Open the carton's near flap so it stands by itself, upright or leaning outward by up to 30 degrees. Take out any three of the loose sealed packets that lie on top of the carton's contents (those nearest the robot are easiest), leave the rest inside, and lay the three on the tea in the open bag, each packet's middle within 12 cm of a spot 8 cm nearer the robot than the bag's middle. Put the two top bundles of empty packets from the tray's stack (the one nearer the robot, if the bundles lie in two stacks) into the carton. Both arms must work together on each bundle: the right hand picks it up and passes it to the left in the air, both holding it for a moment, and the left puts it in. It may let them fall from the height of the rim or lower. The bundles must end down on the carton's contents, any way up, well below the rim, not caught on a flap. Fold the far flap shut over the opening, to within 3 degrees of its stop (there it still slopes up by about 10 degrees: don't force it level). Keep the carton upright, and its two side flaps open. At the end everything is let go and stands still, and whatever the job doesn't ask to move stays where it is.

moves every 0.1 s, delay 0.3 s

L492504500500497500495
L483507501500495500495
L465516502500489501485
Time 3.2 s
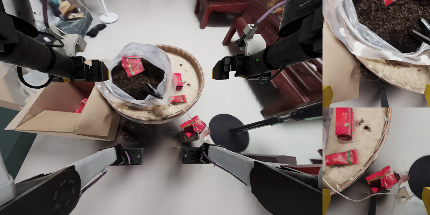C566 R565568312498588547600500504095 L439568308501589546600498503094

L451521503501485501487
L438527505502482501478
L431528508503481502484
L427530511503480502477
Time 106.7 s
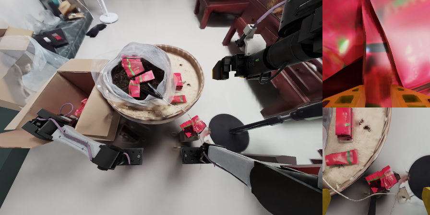C566 R565568312498588547600500504095 L338706308481591538537471588025

L536516476492500491500
L534517477492500490500
L532516478493500491500
L531515479493500492500
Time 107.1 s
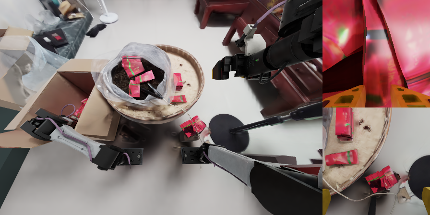C566 R565568312498588547600500504095 L341706307480590538538471588025

L533514478493500491500
L533514478493500491500
L529513480493500492500
L526512481493500492500
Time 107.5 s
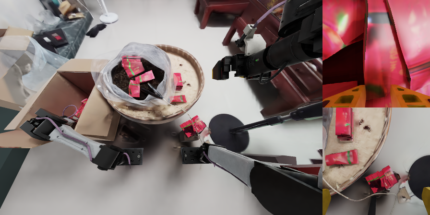C566 R565568312498588547600500504095 L343707306480590538538471588025

L523511482493500493500
L522511483493500493500
L521511483493500493500
L521510483493500493500
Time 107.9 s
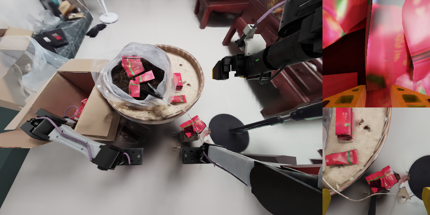C566 R565568312498588547600500504095 L346707304481591537537471588025

L519510484494500493500
L517509486494500494500
L515509487495500494500
L515509488495499494500
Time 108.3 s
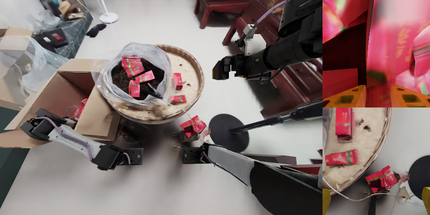C566 R565568312498588547600500504095 L347708304482591537537472588025

L513509489496499494500
L512509489496499495500
L512508490496499495500
L512508490496499495500
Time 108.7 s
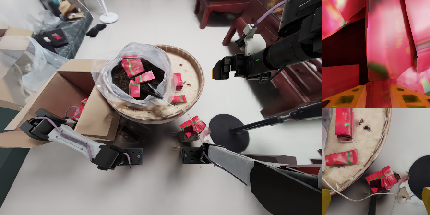C566 R565568312498588547600500504095 L348708303483592535538473588024

L509503494494499497495
L506497497491498499495
L506496504491498500491
L504495509493498502491
L500494515497498503492
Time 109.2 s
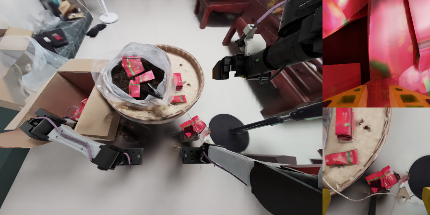C566 R565568312498588547600500504095 L348708302483593533538475589021

L499492518500499503494
L498494519503499503495
L497497520505500503495
L495499521506500503500
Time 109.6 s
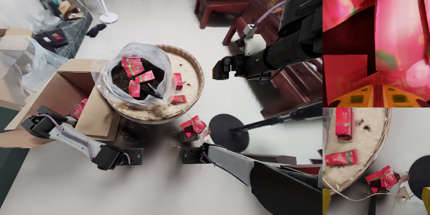C566 R565568312498588547600500504095 L350709300482596522536486592007

L494501521507500504500
L494501520507501503500
L494500520507501503500
L493500519507501504506
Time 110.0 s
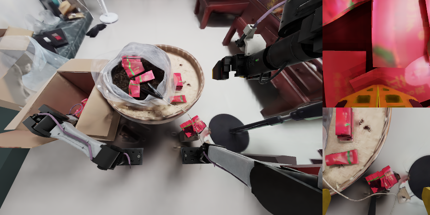C566 R565568312498588547600500504095 L351709301482596519535488593000

L493500519507501504500
L493500519507501504500
L492500519507501504500
L493500518506501504500
L493499518506501504500
L492499518506501504500
L493499517506501504500
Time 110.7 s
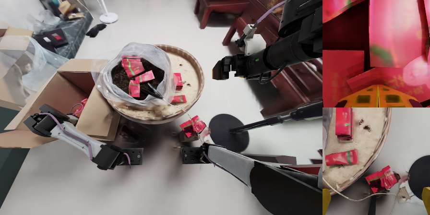C566 R565568312498588547600500504095 L351709301482596519535488593000

L493499517506502504500
L493499517506502504500
L494483512505502502514
L496467507503502501513
